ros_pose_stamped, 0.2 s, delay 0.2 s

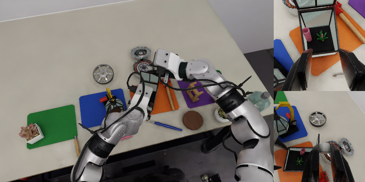R 428 -64 181, 53 71 -46, 85 -41 34, 17. L 360 -31 75, 61 -41 -68, -56 -83 0, 41. Camera 68 60 712, 47 -10 -88, -20 -98 0
right_pose: {position: {x: 0.4282, y: -0.0640, z: 0.1806}, orientation: {x: -0.675, y: -0.526, z: -0.500, w: 0.138}}
right_gripper: {position: 0.0170}
left_pose: {position: {x: 0.3603, y: -0.0307, z: 0.0753}, orientation: {x: 0.876, y: -0.267, z: 0.385, w: 0.117}}
left_gripper: {position: 0.0406}

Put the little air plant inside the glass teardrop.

right_pose: {position: {x: 0.4281, y: -0.0640, z: 0.1806}, orientation: {x: -0.675, y: -0.526, z: -0.500, w: 0.138}}
right_gripper: {position: 0.0151}
left_pose: {position: {x: 0.3775, y: -0.0374, z: 0.0597}, orientation: {x: 0.875, y: -0.266, z: 0.386, w: 0.117}}
left_gripper: {position: 0.0331}
